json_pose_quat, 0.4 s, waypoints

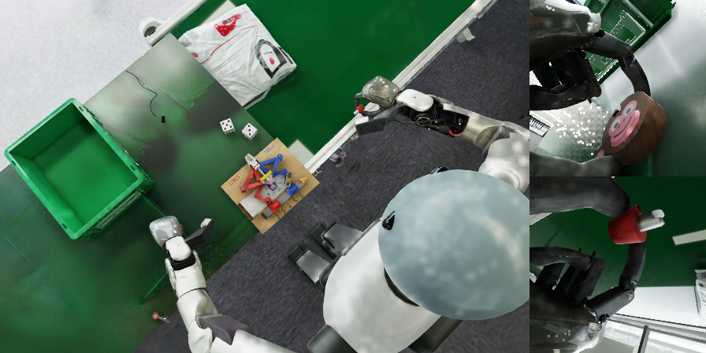R 348 -341 158, 18 17 -97, 98 -1 18, 20, tips 91 103 104, 39 137 133, 15 103 70, -4 109 76, -20 105 68. L 483 376 20, 9 33 -94, -96 28 0, 51, tips 98 -98 97, 41 -158 135, 15 -102 70, -3 -112 70, -17 -107 70. Camera 246 168 1236, 14 -12 -98, -68 -73 -1
{"right": {"position": [0.348, -0.341, 0.158], "rotation": [0.003, 0.701, 0.702, 0.126], "gripper": 0.020, "thumb": [0.091, 0.103, 0.104], "index": [0.039, 0.137, 0.133], "middle": [0.015, 0.103, 0.070], "ring": [-0.004, 0.109, 0.076], "little": [-0.020, 0.105, 0.068]}, "left": {"position": [0.483, 0.376, 0.020], "rotation": [0.139, -0.592, 0.787, 0.106], "gripper": 0.051, "thumb": [0.098, -0.098, 0.097], "index": [0.041, -0.158, 0.135], "middle": [0.015, -0.102, 0.070], "ring": [-0.003, -0.112, 0.070], "little": [-0.017, -0.107, 0.070]}}

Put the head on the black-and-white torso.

{"right": {"position": [0.348, -0.342, 0.158], "rotation": [0.002, 0.701, 0.702, 0.126], "gripper": 0.000}, "left": {"position": [0.483, 0.375, 0.038], "gripper": 0.004, "middle": [0.015, -0.101, 0.070]}}
